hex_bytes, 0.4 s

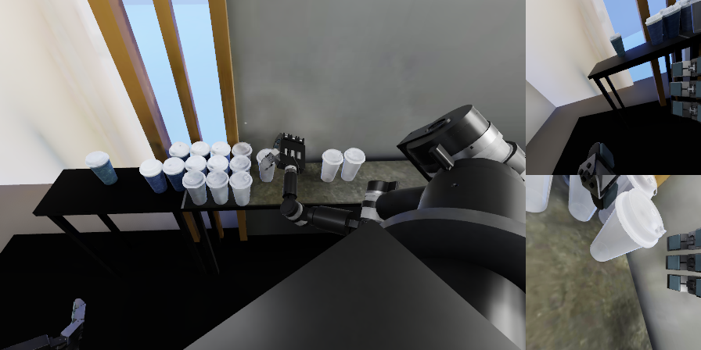R 38 741 777, -37 91 19, -65 -11 -75, 106, tips -111 -45 143, -153 -165 134, -128 -186 133, -102 -204 125. L -623 786 129, -75 34 57, 61 3 79, 114, tips -112 41 144, -162 176 129, -136 197 130, -109 215 121. Base. Head -34 47. Camera 880, 0 73 68, 100 0 0

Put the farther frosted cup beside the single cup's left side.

7BC7F786B80580780213D800800800800800800800800800800800800800800800800800800000800800800800800800800800800800800800800800800800800
